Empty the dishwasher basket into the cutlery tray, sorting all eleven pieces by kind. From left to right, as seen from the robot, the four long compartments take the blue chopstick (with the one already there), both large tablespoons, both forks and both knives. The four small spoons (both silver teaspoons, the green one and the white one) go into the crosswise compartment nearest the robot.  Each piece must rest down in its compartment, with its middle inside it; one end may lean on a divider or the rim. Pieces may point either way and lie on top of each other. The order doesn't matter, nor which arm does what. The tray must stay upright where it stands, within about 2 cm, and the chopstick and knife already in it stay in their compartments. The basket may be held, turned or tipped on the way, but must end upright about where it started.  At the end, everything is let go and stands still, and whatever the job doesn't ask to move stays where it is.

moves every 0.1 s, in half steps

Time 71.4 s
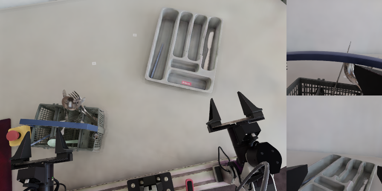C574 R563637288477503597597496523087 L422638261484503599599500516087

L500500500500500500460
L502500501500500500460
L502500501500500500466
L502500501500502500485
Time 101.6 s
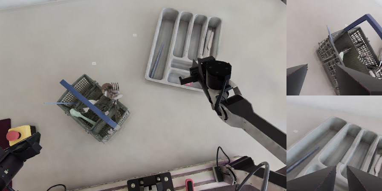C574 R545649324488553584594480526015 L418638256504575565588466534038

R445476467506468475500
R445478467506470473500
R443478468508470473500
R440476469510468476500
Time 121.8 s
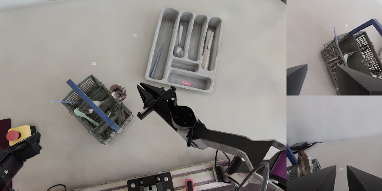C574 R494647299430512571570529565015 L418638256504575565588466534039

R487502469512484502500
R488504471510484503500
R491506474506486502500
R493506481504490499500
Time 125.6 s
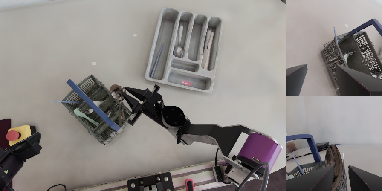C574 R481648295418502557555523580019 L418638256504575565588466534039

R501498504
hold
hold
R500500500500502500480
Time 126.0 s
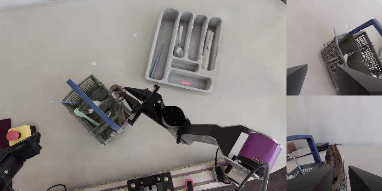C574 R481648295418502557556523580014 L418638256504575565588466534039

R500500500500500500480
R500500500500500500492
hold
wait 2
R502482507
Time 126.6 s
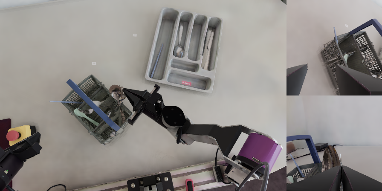C574 R481648296418502557556523579002 L418638256504575565588466534039

R502464513498502499498
R505450518496502499498
R505432525498504501498
R507418531498508501498
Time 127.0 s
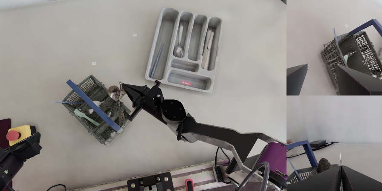C574 R481642298419508558558524578003 L418638256504575565588466534039

R508408534498512499498
R511398539498516499498
R514394542498518499498
R516394545499522498498
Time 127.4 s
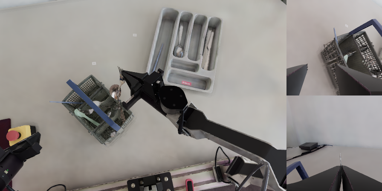C574 R482627305426515565567523571003 L418638256504575565588466534039

R517398547497524495498
R515414538497520497498
R514430529498516499498
R509460517500510500498
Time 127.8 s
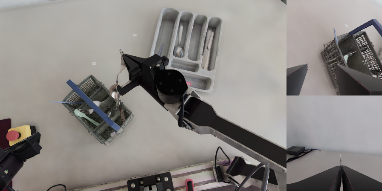C574 R484615311434520573575522562003 L418638256504575565588466534039

R505480510
R505492506
R505494504
R505494504
R505494504
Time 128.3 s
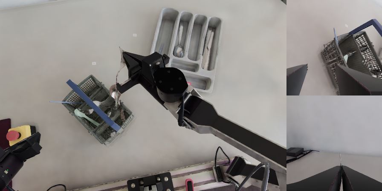C574 R484614312435520573576522562002 L418638256504575565588466534039

R505494504
R503496503
R502496501
hold
hold
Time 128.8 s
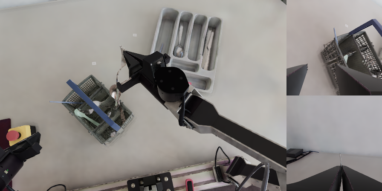C574 R485613312435519574576522561002 L418638256504575565588466534039

hold
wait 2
R509504511497502497498
R517510520493502496498
R530516538488506490498
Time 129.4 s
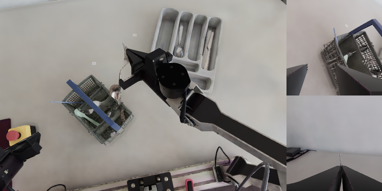C574 R487614315437523574578522559002 L418638256504575565588466534039

R538520547485506487498
R541522557483508486498
R541526558484508485498
R539530558484508485498
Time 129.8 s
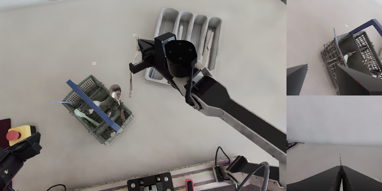C574 R496617324444536575583521552002 L418638256504575565588466534039

R539530558484508485498
R541530558484508485498
R541530558483508486498
R541532557485506487498
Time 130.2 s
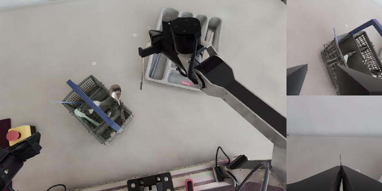C574 R504622335452549573587518545002 L418638256504575565588466534039

R541534557485506487498
R542536555483506486498
R542536555485504489498
R542534555485504489498
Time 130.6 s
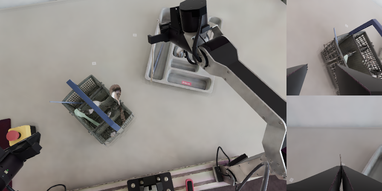C574 R513627345460559570591515540002 L418638256504575565588466534039

R544538553485506489498
R542538553486504491498
R542538553486504491498
R544538553486504491498
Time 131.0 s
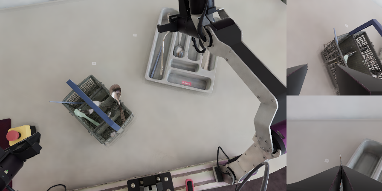C574 R522633355466568565593513535002 L418638256504575565588466534039

R545538551486502491498
R546540549486502491498
R547540550487504494498
R546542549489502496498
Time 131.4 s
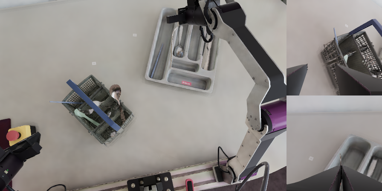C574 R531639364471574560594511532002 L418638256504575565588466534039

R548542548489502496498
R549542546489504496498
R549542546490504497498
R547542546492502498498
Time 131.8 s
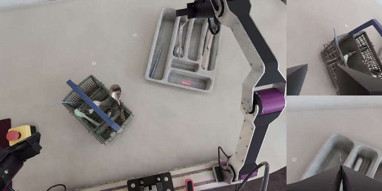C574 R541645372475578557595511528002 L418638256504575565588466534039

R549546544494502498498
R550548542496504501498
R548550540496504501498
R548554536496504501498
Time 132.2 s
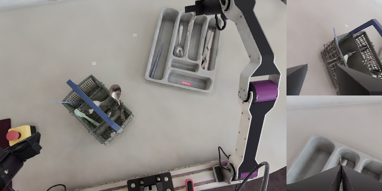C574 R551652380476579556596511525002 L418638256504575565588466534039

R547556531495504503498
R545562524495506503498
R540562519495508503498
R524548510497504503498
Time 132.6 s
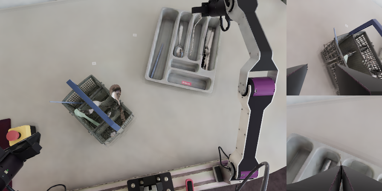C574 R559661385478580556597512520002 L418638256504575565588466534039

R516544503496504505498
R511546499494504505498
R511544499495504503498
R509540499495504503498
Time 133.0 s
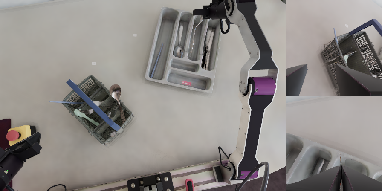C574 R561666386478580556597515517002 L418638256504575565588466534039

R506536495495502503498
R504532495
R503530497496502501498
R501528496495502503498
